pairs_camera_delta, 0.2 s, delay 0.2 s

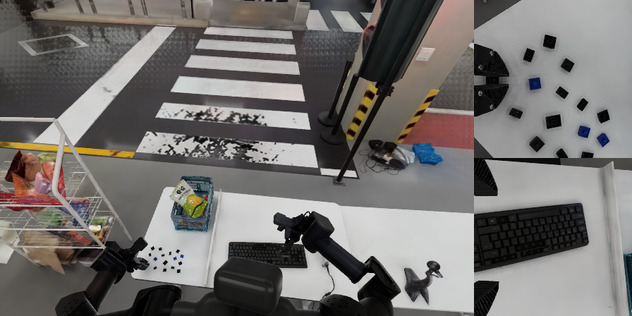R 202 420 1183, -43 57 70, 20 -70 68, 97. L -494 574 1259, 22 48 85, 72 51 -47, 9. Camera 1332, 2 -69 -72

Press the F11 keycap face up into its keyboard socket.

R: position x=-30 y=+0 z=-6 rotation rx=-6.2 ry=-5.4 rz=+8.3 grip=-61 | L: position x=+32 y=-24 z=-19 rotation rx=-0.4 ry=+9.6 rz=-10.4 grip=-7
